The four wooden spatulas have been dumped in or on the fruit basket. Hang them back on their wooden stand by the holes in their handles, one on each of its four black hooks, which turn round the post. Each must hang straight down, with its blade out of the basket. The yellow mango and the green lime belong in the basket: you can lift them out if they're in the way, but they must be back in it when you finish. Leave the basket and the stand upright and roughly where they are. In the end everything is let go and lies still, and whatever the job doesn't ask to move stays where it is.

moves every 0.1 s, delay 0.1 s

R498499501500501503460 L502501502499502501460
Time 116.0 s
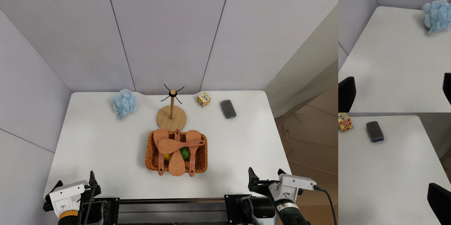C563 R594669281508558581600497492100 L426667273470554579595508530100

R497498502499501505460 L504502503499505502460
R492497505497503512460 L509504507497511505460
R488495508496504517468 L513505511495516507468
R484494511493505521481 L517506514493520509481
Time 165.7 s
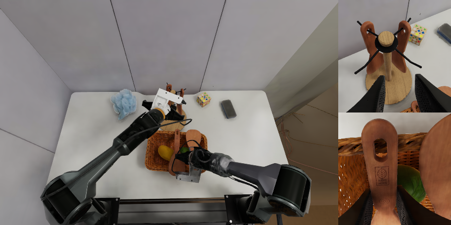C563 R534709298503598520401501512025 L506659342530568567591501458034

R498492500 L464522474489496503500
R499486500500500501490 L463522473489496503500
R499481500500501502490 L463522472490496502500
R499479501501502502490 L464522473490496502500
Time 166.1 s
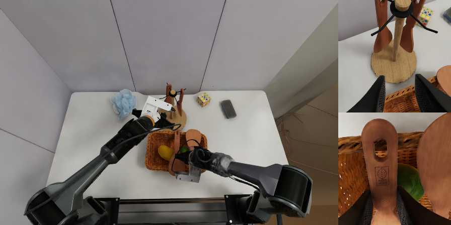C563 R534706298503598520401500512025 L496664333527574562592499461034

R499480502501504505490 L464523472490495501500
R499482502502507507490 L464523472490495501500
R499483502502508509490 L465522472490494501500
R499485502503510510490 L464522471490494500500
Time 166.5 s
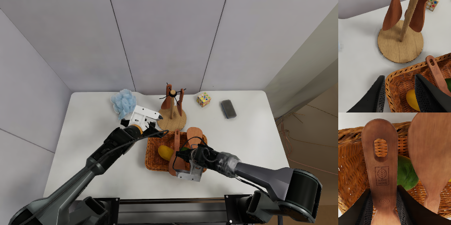C563 R534700299497598521402494517025 L485669325524579557594496465034

R499487502503512511490 L464522471490493500500
R499489502503512512490 L465522471491493500500
R498489503502512513490 L466522471491493499500
R498489503502512514490 L465522470492492498500
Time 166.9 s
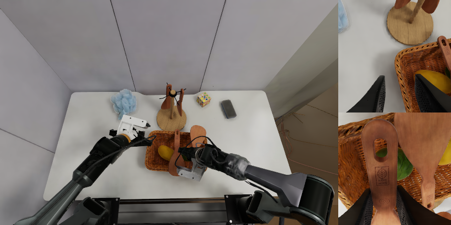C563 R534697299489596525406482529025 L474673316521582553596493472034

R498489503502512513490 L466522470492491498500
R498489503503512514490 L467522470492490497500
R498488504503513515490 L467522470493489497500
R498489503502512513490 L472519474494491497500
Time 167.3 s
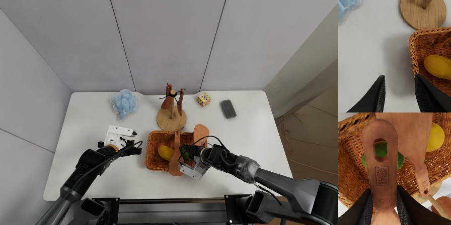C563 R534693300479593529414469540025 L463678307519584551598489482034

R497487504502513515490 L478517478494492498500
R497485505502515517490 L483514482495493498500
R497484506502516519490 L489511487496495498500
R497483507502517520490 L494509491496497499500
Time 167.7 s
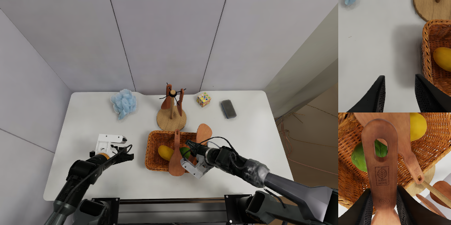C563 R533690302470589534427455551025 L457681302517584551599486490034

R497482508502517521490 L498508494496499499500
R497482508501517521490 L499507494496499500500
R496482509501517521490 L499507494496499500500
R496482509501517522490 L499507495496499500500
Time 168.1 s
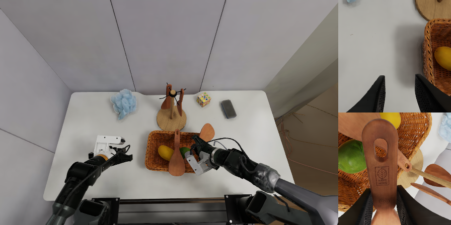C563 R533685304460582541446443562025 L457681302517584551598486490034

R497481510501517522490 L498506496497499500500
R497481510500516522490 L499505497
R497481511500516522490 L500503498
R497481511499516522490
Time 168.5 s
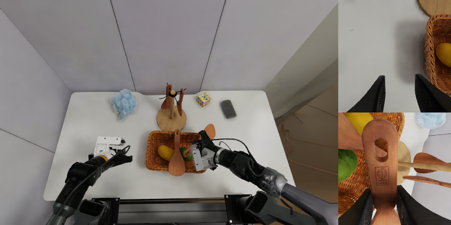C563 R532680307451571550475434570025 L457682301517586549599486490034

R497481512499516523490
R498480513499515523490
R498480514499515523490
R498480514499515523490
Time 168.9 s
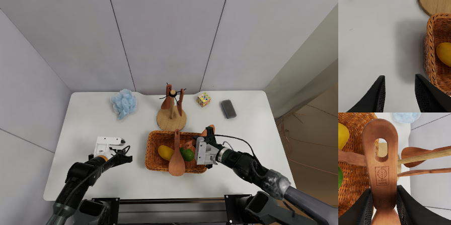C563 R532676311445561557502433574025 L457683301517586549599486491034

R498481515498515523490
R498481516498515523490
R498481517498515523490
R498483518497514523490
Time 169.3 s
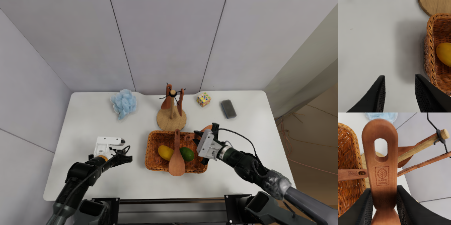C563 R531670316442550564529439574025 L457683301517586549599486491034

R498485519497514523490
R498488520496514523490
R498491522495514523490
R498491524495513523490
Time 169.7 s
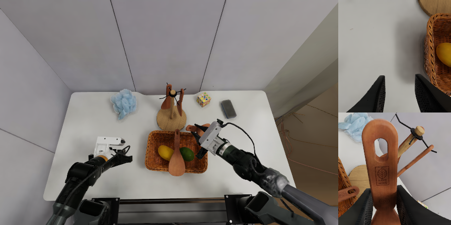C563 R531667321442541570551451571025 L457683301517586549599486491034

R497493526495513523490
R496493527495513523490
R494494530496512523490
R494494533496512523490
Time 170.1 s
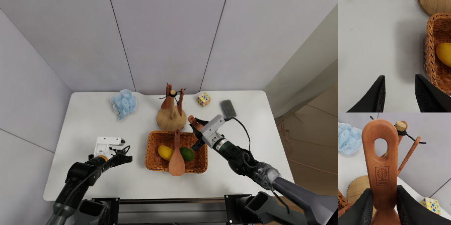C563 R530667329445535576572473564025 L457683301517586549599486491034

R495493525498509517490
R494495522499507513490
R493497520500506511490
R493498520499505511490
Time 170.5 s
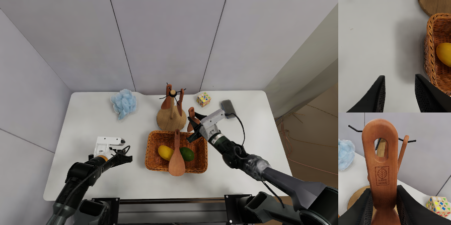C563 R529668336448531579580486558025 L457683301517586549599486491034

R494498518500505510490
R495496515500504509490
R496495511501502506490
R496495510501502505490
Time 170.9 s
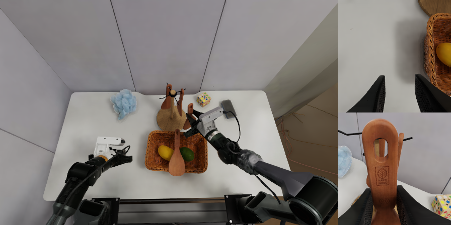C563 R528670340450530581584496554025 L457683301517586549599486491034

R496495510501502505490
R495496511502502505490
R495496511502502505490
R496496509502502505490
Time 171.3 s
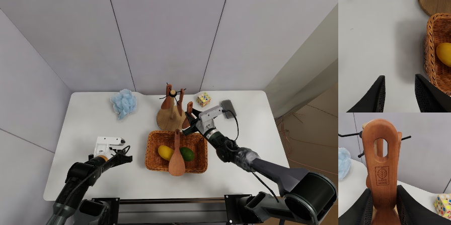C563 R527672342450529582585498552025 L457683301517586549599486491034

R497494507502502504490
R498493505502501503490
R497492505502501502490
R497492504502500502490
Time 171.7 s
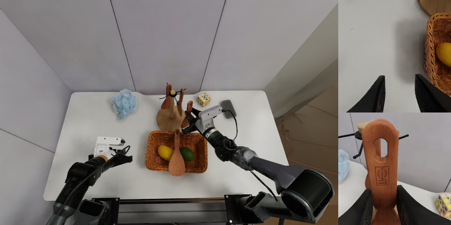C563 R527672343451529582586501551025 L457683301517586549599486491034

R497493503
R497495502
R498497501
R498498501
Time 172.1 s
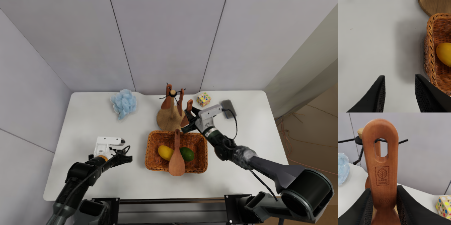C563 R526670344451527583586501551025 L457683301517586549599486491034

hold
hold
hold
hold
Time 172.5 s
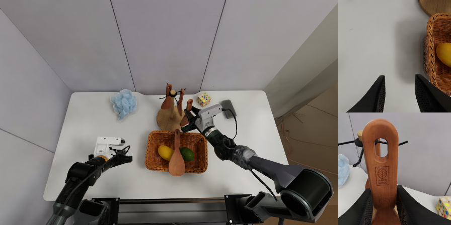C563 R526670345451527583586502550025 L457683301517586549599486491034

R493503499501501500490
R487506498502503500490
R483509498502505501490
R485511499502506501490
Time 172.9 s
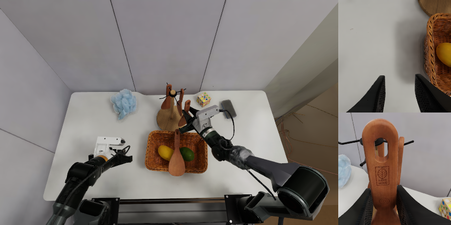C563 R522672344452525584587501549025 L457683301517586549599486491034

R488510500502505501490
R491508500502504500490
R493506499501503500490
R495504499
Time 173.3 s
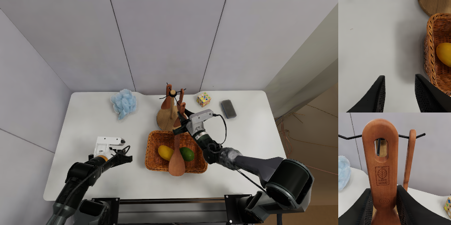C563 R519675344455523586589501546025 L457683301517586549599486491034

R497505499
R499507500
R499509500
R499509499
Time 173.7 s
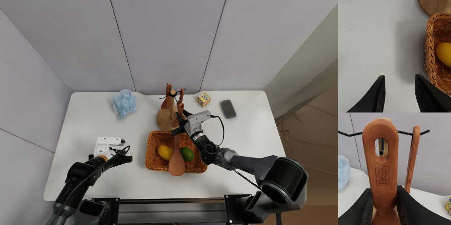C563 R518677344456523587589500545025 L457683301517586549599486491034

R500506498
R500504498
R500503498
R500503497
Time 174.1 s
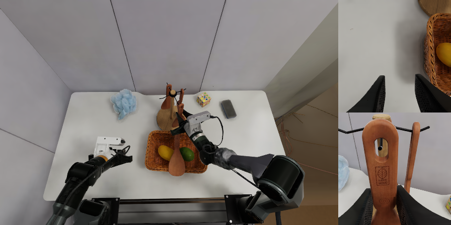C563 R518678344457522587590501544025 L457683301517586549599486491034

R500503497
R500503497
R500503498
R501503498
R501502498
R501502499
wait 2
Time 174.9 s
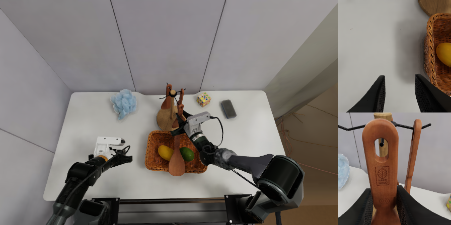C563 R517678344457523587590501544025 L457683301517586549599486491034

hold
R499500502
R498500505
R496502509
R494502513
R494501513
R495501512499501500490
